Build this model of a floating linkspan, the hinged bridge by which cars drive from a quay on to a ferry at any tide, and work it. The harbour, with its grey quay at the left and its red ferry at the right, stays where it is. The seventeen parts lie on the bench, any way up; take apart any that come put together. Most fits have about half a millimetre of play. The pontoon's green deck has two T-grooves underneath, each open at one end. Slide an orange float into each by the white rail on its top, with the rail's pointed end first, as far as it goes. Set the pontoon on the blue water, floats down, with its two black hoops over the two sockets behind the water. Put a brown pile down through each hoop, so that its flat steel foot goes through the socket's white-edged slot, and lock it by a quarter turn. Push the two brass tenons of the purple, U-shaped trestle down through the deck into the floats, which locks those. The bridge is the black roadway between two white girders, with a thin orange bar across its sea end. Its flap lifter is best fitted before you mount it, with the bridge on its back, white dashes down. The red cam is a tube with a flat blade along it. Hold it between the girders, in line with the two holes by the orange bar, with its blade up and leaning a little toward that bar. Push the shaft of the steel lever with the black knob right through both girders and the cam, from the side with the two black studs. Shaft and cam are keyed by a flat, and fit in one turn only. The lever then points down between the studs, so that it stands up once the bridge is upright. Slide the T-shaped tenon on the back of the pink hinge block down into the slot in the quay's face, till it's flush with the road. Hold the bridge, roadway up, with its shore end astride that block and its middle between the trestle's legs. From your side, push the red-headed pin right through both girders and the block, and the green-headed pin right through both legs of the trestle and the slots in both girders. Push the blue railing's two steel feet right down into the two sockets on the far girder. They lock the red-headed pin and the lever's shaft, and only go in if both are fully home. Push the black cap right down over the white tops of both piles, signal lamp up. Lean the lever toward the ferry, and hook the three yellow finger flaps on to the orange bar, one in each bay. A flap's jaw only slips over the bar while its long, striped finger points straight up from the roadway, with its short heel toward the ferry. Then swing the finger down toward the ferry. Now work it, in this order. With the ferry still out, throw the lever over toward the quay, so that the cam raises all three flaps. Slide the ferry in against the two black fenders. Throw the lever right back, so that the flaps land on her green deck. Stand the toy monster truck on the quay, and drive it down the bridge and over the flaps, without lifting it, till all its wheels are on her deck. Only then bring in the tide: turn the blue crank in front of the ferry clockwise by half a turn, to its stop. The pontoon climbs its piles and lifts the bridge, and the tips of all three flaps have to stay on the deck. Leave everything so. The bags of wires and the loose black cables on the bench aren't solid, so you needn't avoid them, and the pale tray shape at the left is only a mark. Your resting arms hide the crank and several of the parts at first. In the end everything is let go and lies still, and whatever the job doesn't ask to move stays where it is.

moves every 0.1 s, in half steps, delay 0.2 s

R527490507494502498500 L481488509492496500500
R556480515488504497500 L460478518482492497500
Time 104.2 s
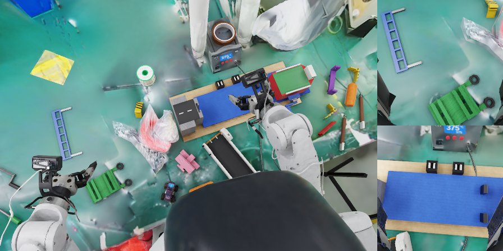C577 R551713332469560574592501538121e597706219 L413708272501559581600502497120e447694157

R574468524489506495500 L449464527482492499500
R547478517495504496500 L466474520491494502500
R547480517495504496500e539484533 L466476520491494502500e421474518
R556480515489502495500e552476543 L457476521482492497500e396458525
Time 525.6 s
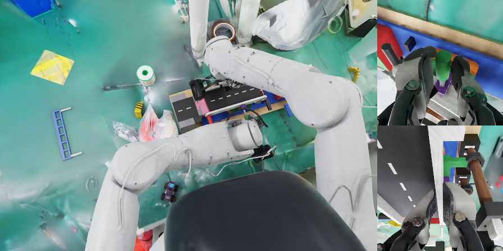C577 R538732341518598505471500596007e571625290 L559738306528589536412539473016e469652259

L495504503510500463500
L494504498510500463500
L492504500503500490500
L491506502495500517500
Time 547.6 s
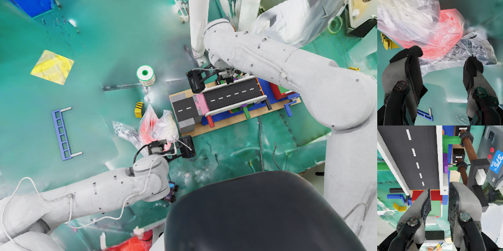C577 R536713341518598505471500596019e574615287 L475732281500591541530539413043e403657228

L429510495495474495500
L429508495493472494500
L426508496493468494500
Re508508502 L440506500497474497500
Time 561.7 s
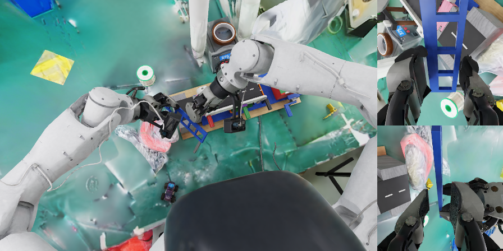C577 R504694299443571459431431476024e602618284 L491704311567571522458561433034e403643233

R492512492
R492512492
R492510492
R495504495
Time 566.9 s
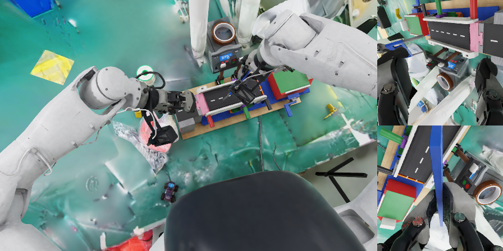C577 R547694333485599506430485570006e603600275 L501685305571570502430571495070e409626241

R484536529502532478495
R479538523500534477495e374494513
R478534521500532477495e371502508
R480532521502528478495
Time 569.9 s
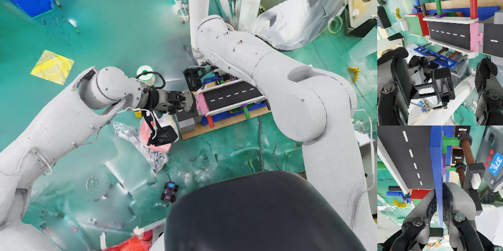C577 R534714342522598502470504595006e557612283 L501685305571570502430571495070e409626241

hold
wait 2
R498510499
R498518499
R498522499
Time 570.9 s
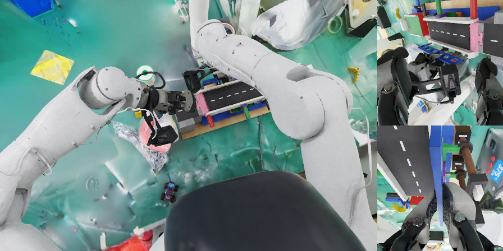C577 R533720342521598502470504595006e558616285 L501685305571570502430571495070e409626241

R499512498
R499514498
R499516498
R499518498
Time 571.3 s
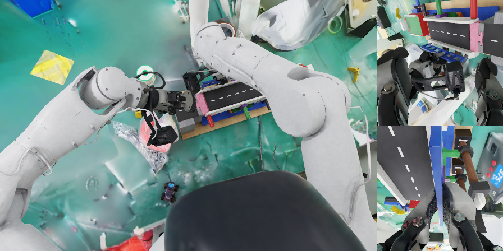C577 R533722342521598502470504595006e559619286 L501685305571570502430571495070e409626241

R499518498
R499512498
R498506499
hold
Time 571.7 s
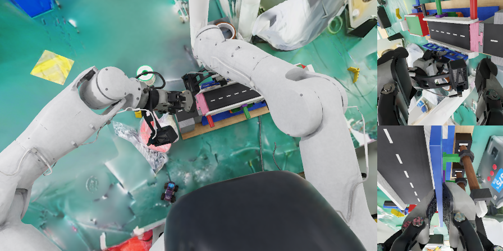C577 R533724342521598502470504595006e559620286 L501685305571570502430571495070e409626241

hold
hold
hold
R500502500500500500514
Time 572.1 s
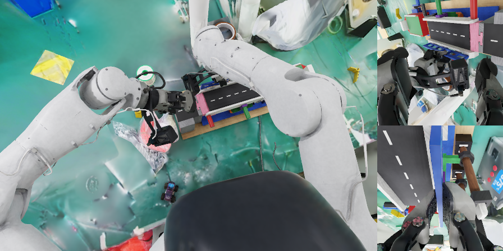C577 R533725342521598502470505595006e559621286 L501685305571570502430571495070e409626241

R501502498500500500514
R500500500500500500511
hold
hold
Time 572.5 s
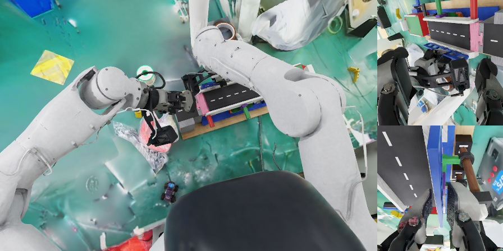C577 R533725342521598502470505595018e559621286 L501685305571570502430571495070e409627241

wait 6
L520514503492492490500
L542528507484484481500
L550540505479480478500
L550540507479478478500
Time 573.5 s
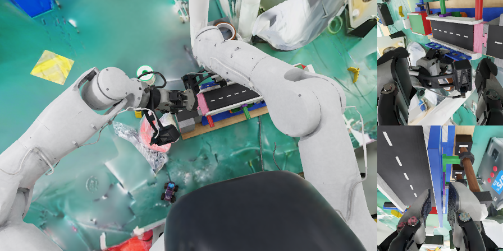C577 R533725342521598502470505595019e558621286 L505687306575566503435575487070e410630242

L550540507479480478500
L550540507479480478500
L552540508479480478500
L552540508479480478500
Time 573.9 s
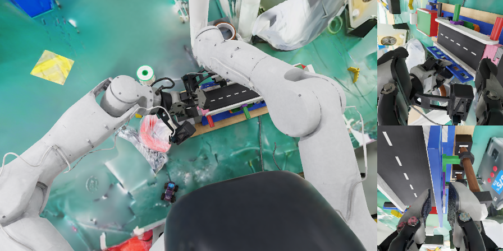C577 R533725342521598502470505595019e558621286 L514693308583555506449581470070e413639244

L552540508479480478500
L550538507479478478500
Re512504503 L550538507479478478500e527570493
Re513504506 L550540507479480478500e531572492
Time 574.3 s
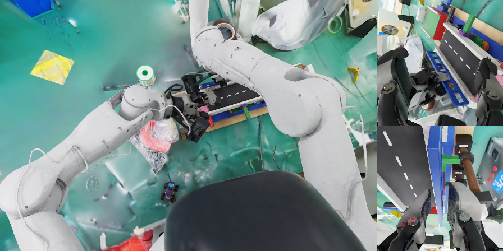C577 R533725342521598502470505595019e559621286 L526701310590541513471581450070e418652245

R499504498 L552540508479480478500
L549538509481480478500
L552538508479478478500
L550540507479478478500
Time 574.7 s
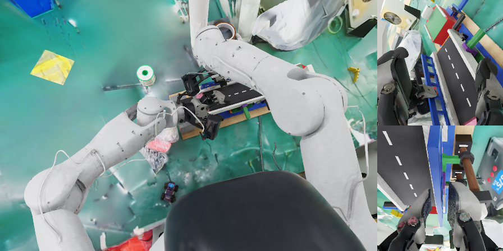C577 R532725342521598502470505595019e560621287 L536708312594528521491576436070e425664244

R496478499 L531526502487488486500
R490454497 L508512500495496496500
R485432500 L496502505
R487424501e516464494 L497502503
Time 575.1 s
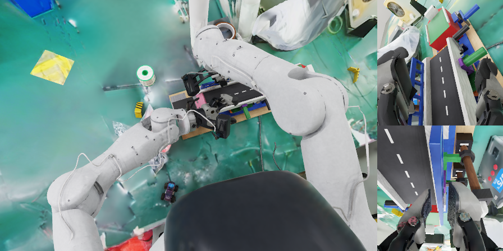C577 R532721342521598502471505595019e560619286 L543713312594521528505570429070e431672243

R487430501e520470495 L498502501
R498432493502498501500
R509430490503494497500
R517424490504492495500
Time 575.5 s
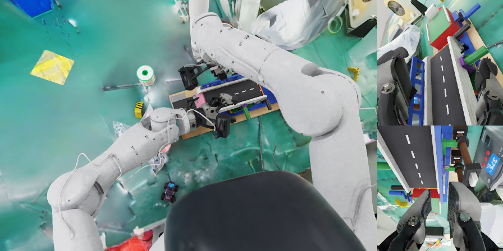C577 R531708341522598502470504595019e563612284 L543713313594522528505570429070e431672243

R535442485506492493500e549456488
R555458480506490491500e569462490
R561470475504490493500
R560484477504490493500
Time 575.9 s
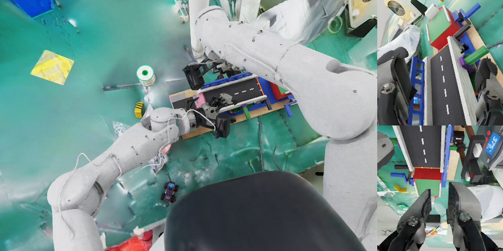C577 R539697339527596507464503593019e570603282 L543713313594522528505570429070e431672243

R566498479504490493500
R569508475504490495500
R544504485503494497500e549498495
R542510484501498498500
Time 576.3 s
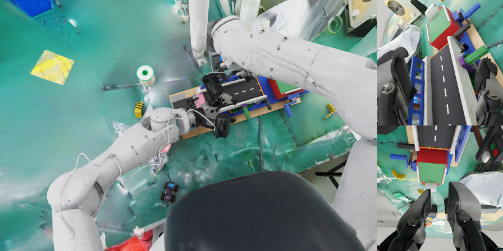C577 R552695335532594513458502591019e582599280 L543713313594522528505570429070e431672243

R550518485503496497500
R566526479501496496500
R542514484
R541516486501498498505
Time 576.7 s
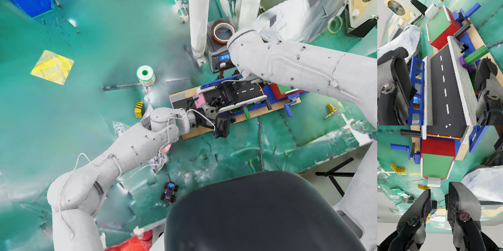C577 R562699332534593515455501589019e592599278 L543713313594522528505570429070e431672243

R551522487503494497505
R568532479501494496500
R542520484
R539520486501498498500
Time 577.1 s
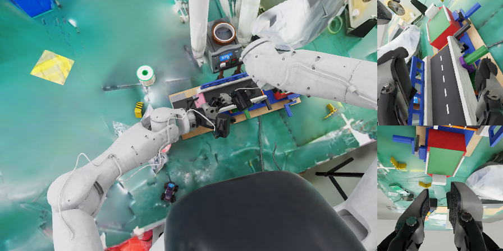C577 R572703329535592518452501588023e601601277 L543713313594522528505570429070e431672243

R549526488503496497500
R564536480501496496500
R539524486
R537524485
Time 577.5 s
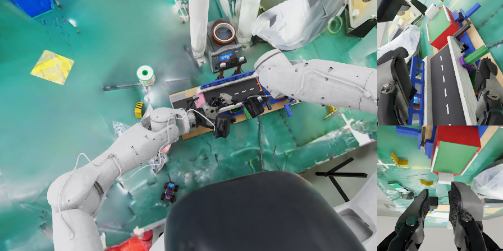C577 R582708327537591520450501587023e608604275 L543713313594522528505570429070e431672243

R549528488502498499500e527504487
R564538480501498498500e531508484
R541522486
R539524488501500498500
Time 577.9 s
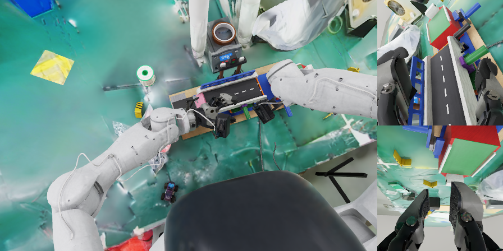C577 R592714325538590522449501586023e615606272 L543713313594522528505570429070e431672243

R546530490502498499500
R562540480501498498500
R538528483e511502491
R537526487500498500500e505498495
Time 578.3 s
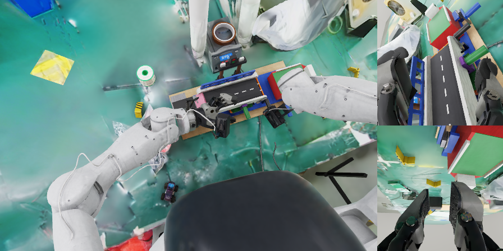C577 R602720323539589523447501585023e620609270 L543713313594522528505570429070e431672243

R548528492503496497500
R563540482501498496500
R537528485
R537528485499500498500
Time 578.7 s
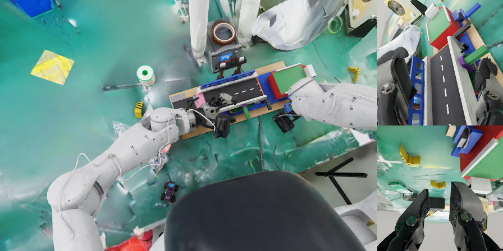C577 R609725321539588525446500584023e623610268 L543713313594522528505570429070e431672243

R546534490502498499500
R561544481501498498500
R541528486e507508498
R541528488501500498500e504508499
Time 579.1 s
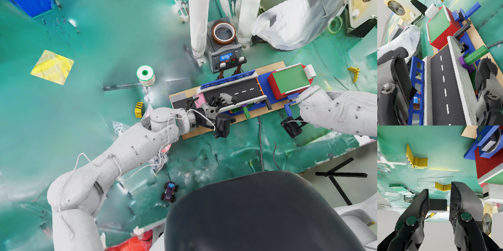C577 R619733318540588526444501583023e628614266 L543713313594522528505570429070e431672243

R550534491501498496500
R559542483501498496500
R539528488
R532522490
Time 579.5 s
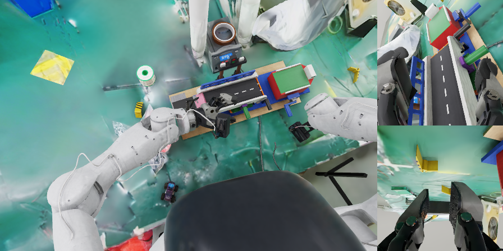C577 R628739316541587528443501582023e630617264 L543713313594522528505570429070e431672243

R530520496
R531522492
R524518494501500498500
R520514495
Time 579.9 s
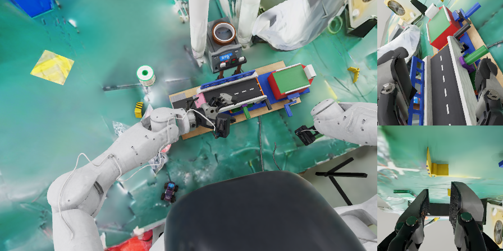C577 R633743315541587528443501582023e631619264 L543713313594522528505570429070e431672243

R516512496
R513510497
R511508497
R511508497
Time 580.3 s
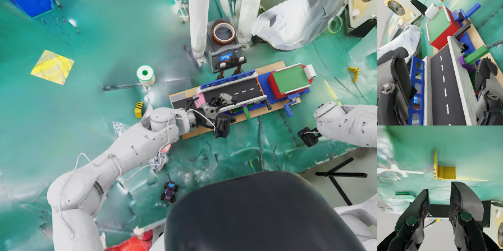C577 R637746314542586528442501582023e632621263 L543713313594522528505570429070e431672243

R513508497
R511506499
R506504500
hold
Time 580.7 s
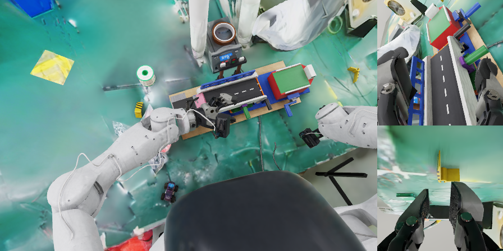C577 R639747313542586528442501582023e632622263 L543713313594522528505570429070e431672243

hold
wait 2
R509514506501498498500
R513530512
R518538511502498499500
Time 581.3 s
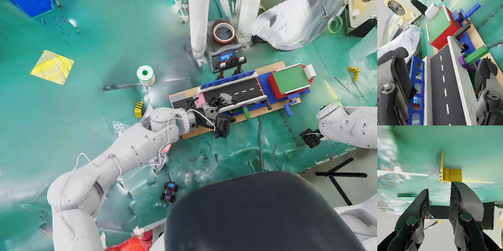C577 R640748313542586528442501582023e632623264 L543713313594522528505570429070e431672243

R517538513
R518538511
R517536513
R512528509
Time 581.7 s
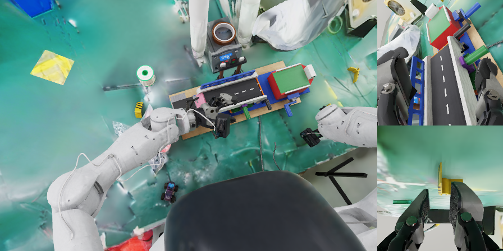C577 R644756316542586530442500581023e631628267 L543713313594522528505570429070e431672243

R509520506
R503510505
hold
R498500501502498501477
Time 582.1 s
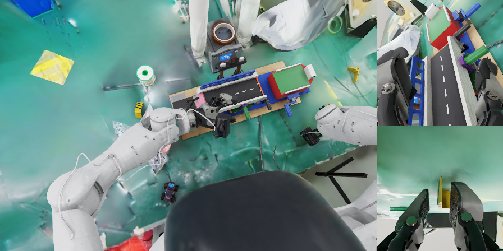C577 R646760317542586530441501581023e629632269 L543713313594522528505570429070e431672243

R498500501502498501477
R500500500500500500489
hold
hold
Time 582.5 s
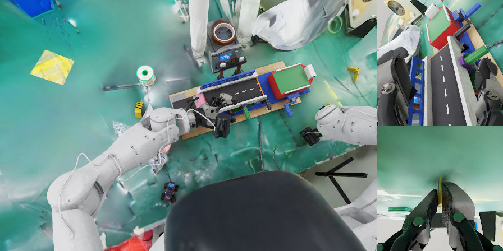C577 R645760318542586531441500581005e629632269 L543713313594522528505570429070e431672243

hold
R500484500
R500470500
R498462501
R499460502
R499476502
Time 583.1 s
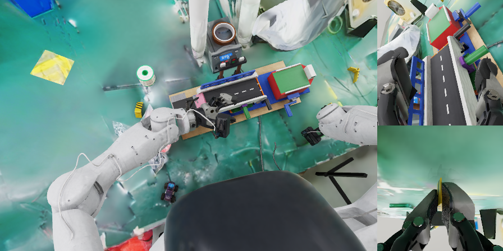C577 R646756318542586530441500581005e630630268 L543713313594522528505570429070e431672243

R499492504
hold
hold
R475470522503508511497
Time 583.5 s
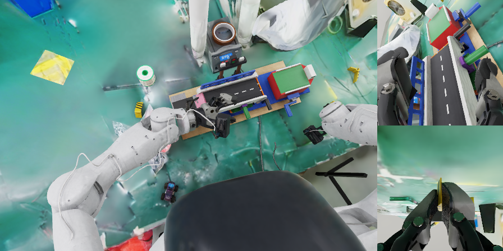C577 R646752318542585531441500581005e632626265 L543713313594522528505570429070e431672243

R452438545506518522497
R446428560511522528497
R452438553511524528497
R455446544509526529497
R456446546510524530497
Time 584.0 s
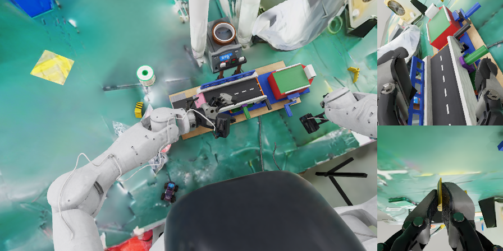C577 R636742325531591528455488588005e634622261 L543713313594522528505570429070e431672243

R454444547511524528497
R452442547511526528497
R446440552510524530497
R445440551510524530497
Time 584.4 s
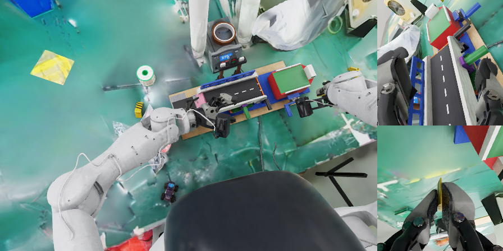C577 R628733332519594529473477593005e636620258 L543713313594522528505570429070e431672243

R449448542511524528497
R458458534509524527497
R462468527509526527497
R463468527509526527497e514520485
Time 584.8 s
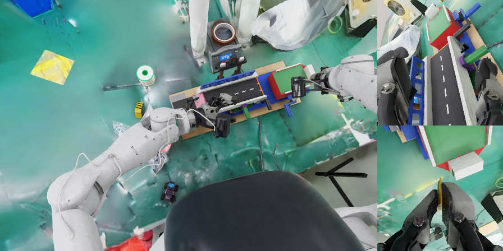C577 R616722341502595532498468595005e637620256 L543713313594522528505570429070e431672243

R462470525509524529497e514522485
R458472524510524530497
R456474523509526527497
R447474521509524529497
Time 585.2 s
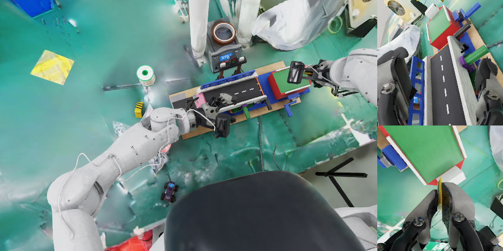C577 R608716346490591539523464590005e639623254 L543713313594522528505570429070e431672243

R450480515509522529497
R456488509507524529497
R461494506507524529497
R464494505507524529497
